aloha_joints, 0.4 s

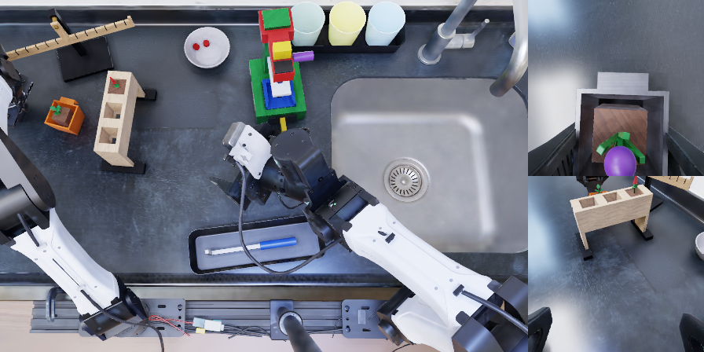R joints 42 79 45 1 -17 -11, 273 60 158, 39 75 -53, 88 -48 -2, 94. L joints 28 126 97 -38 -21 -43, 421 539 39, 13 48 -87, 97 -25 1, 54. Camera 60 0 885, 24 0 -97, 1 -100 0
[0.488, 2.200, 1.688, -0.664, -0.358, -0.751, 0.57, 0.729, 1.371, 0.784, 0.021, -0.297, -0.186, 0.99]

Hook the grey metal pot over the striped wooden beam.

[0.489, 2.163, 1.716, -0.730, -0.358, -0.750, 0.14, 0.737, 1.366, 0.776, 0.099, -0.280, -0.172, 1.00]
